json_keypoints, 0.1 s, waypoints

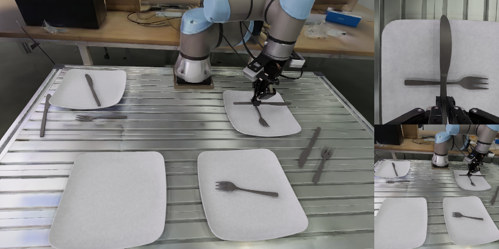R 213 197 58, 0 -1 -100, 100 3 0, 10. Camera 748 -104 483, -70 10 -71, 6 100 7
{"arm": {"points": [212.6, 198.6, 178.4, 197.8, 196.8, 58.3, 228.0, 197.6, 58.4]}}

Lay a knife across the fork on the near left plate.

{"arm": {"points": [217.0, 192.8, 166.8, 207.0, 191.3, 46.8, 227.3, 192.9, 46.9]}}
